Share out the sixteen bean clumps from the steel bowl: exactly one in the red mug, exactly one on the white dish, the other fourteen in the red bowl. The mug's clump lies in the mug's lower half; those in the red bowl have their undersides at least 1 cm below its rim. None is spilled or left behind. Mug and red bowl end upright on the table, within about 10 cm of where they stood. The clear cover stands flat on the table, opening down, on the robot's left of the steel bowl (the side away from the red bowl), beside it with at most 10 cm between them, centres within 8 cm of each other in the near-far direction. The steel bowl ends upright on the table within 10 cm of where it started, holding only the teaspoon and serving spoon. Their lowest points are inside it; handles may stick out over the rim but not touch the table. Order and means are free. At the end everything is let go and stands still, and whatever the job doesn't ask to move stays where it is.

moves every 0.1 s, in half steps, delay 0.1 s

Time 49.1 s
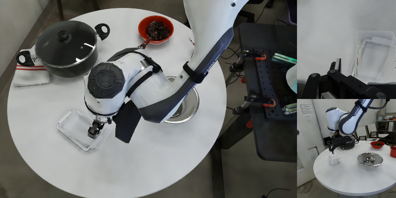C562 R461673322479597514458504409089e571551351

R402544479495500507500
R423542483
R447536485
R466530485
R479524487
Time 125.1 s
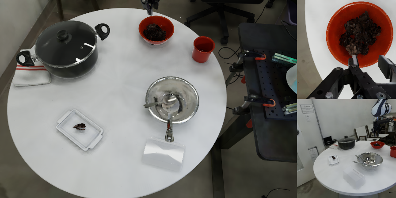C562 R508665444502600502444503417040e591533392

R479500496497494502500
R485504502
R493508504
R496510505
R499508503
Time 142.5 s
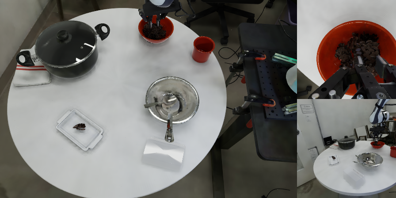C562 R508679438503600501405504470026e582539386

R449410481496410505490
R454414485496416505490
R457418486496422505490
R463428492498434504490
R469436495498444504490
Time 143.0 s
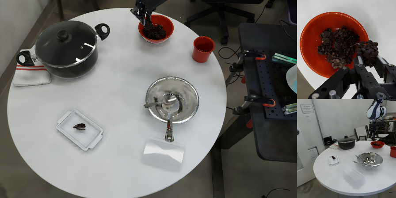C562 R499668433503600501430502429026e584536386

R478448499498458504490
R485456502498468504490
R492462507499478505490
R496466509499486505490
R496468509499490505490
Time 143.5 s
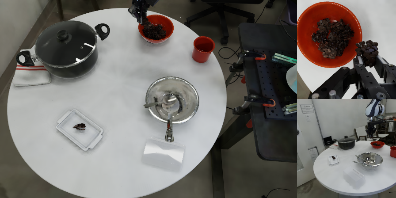C562 R497665431503600500443502418026e585536386

R496468509499492505490
R496468509499492505490
R498470508500494504490
R500478504
R503490498
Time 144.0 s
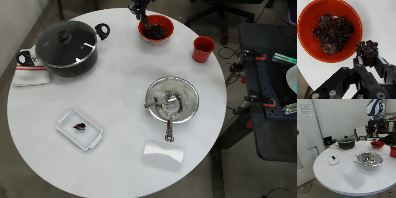C562 R496661433501600500445501416026e586535387

R506500494
R508506493
R507508496
R504504500
hold
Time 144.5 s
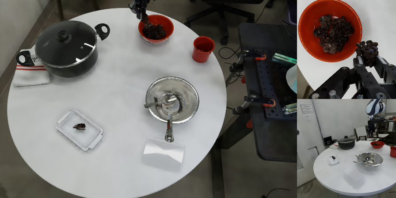C562 R497662432501600500446501416025e587534387

hold
hold
hold
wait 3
R523502496
R545502490
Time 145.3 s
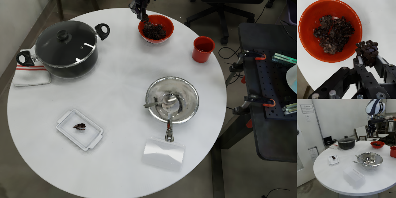C562 R497661432501600500446501416025e588533387

R582500478
R610496470
R636492462
R651488458500500500490
R661486454
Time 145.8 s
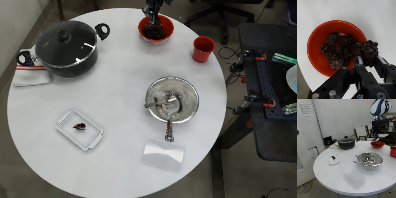C562 R514663428501600500445501417025e595525384

R667484453498502501490
R667490453
R665496454
R650506459
R634514463
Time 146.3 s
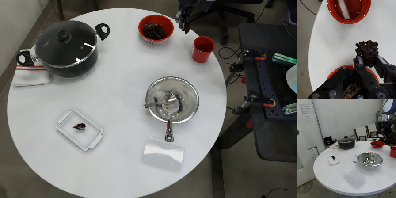C562 R544664420502600500444501417025e608514380

R607518472
R586520480
R558516489502500503490
R537512497
R516504504
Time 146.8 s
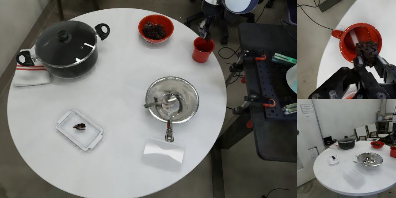C562 R562669414502600500444501417025e615510378

R503498510
R495494515
R493494516
R491494517
R493494516
R492496514
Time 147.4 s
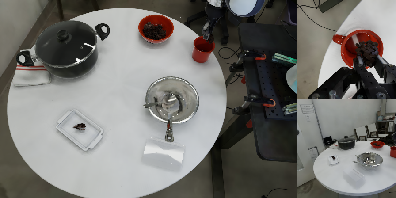C562 R563669413501600500444501417025e615510378

R493498511
R492500507
R493500504
R495502503
R497502502
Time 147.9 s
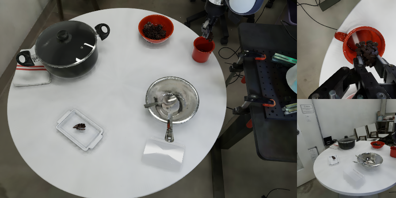C562 R562668415500600501444501417025e616510378

hold
R499504498
R501504497
R501504497
R501504497
R501504497
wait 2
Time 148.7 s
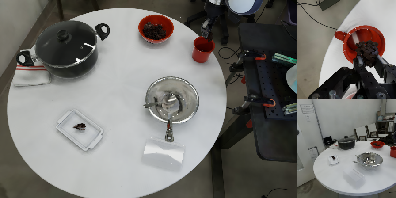C562 R562669415501600501444501417025e615510379

hold
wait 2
R499522498
R497546499
R495570499
R491588501
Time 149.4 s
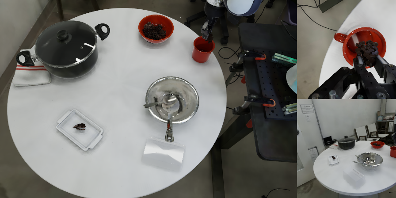C562 R563671415502600500444501417025e613512380

R490592503
R491588505
R492572510
R492558510
R491536508
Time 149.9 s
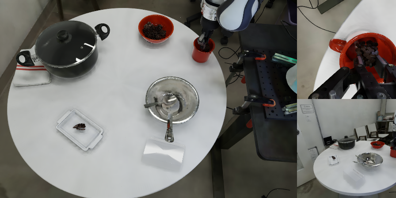C562 R563685414503600499444501417025e602520386

R491518508
R491506505
R491500505503500505490
R493498504503500505490
R495498503
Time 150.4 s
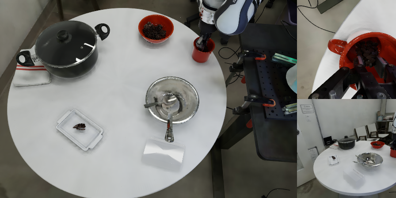C562 R562689415503600500444501417025e598524388

hold
hold
R503500498
R505500497
R505500497
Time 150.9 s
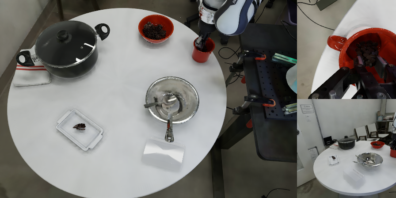C562 R561689415501600501444501417025e598524388

R505498497
hold
hold
hold
hold
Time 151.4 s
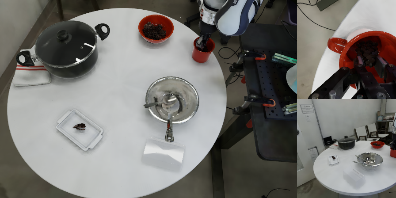C562 R562689415501600500444501417025e598524389

R498498501500500500514
R498498501500500500508
R498498501500500500508
hold
hold
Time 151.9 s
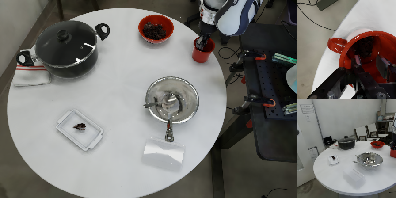C562 R562689415501600500444501417033e598524388

hold
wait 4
R500476500
R500454500
R503424498
R509404495
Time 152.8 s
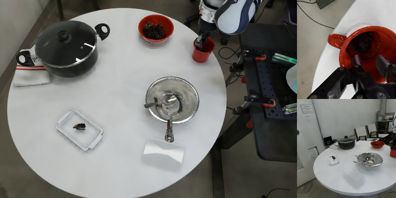C562 R560685416500600501444501417033e602521386

R516386491498500497540
R521376485498500497540
R527366479498500497540
R530360476501498497540
R531364475501500497533
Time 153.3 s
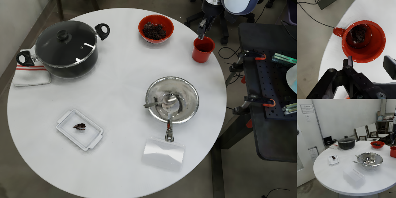C562 R560665416500600500444500417066e618510377

R531370475501502497523
R530388476501502497514
R526406478
R521432481
R519452484
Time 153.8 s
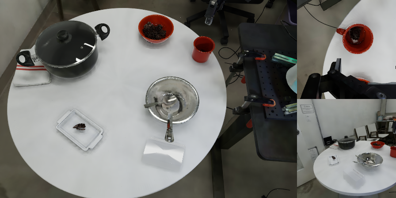C562 R563644414499600500445500416089e638503367

R515474486500504496500
R513490490500506496500
R509498492500506496500
R508502493500504496500
R506502494500504496500
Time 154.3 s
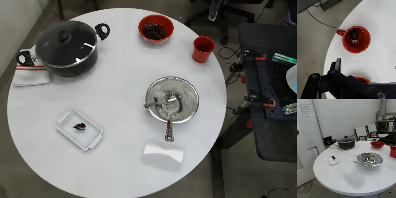C562 R565641413499600500445499416089e643502364

R504500495500504496500
R502500496
hold
hold
hold
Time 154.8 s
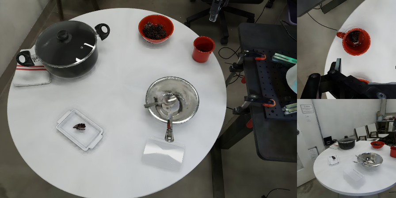C562 R565641412501600500444500417089e643502364

R499498503
R499498503
hold
hold
hold
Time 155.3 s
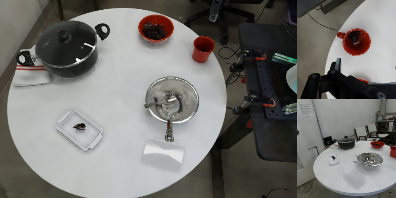C562 R565641412501600500443500418089e644502364

hold
hold
hold
hold
hold
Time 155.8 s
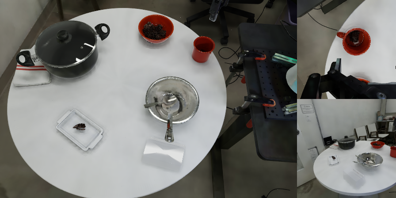C562 R565641412501600500443500418089e644502364

hold
hold
hold
hold
hold
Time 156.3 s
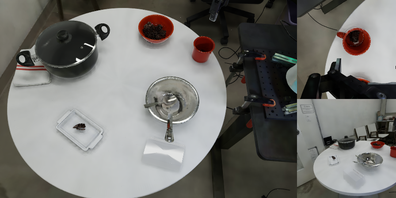C562 R565641412501600500443500418089e644502364

done
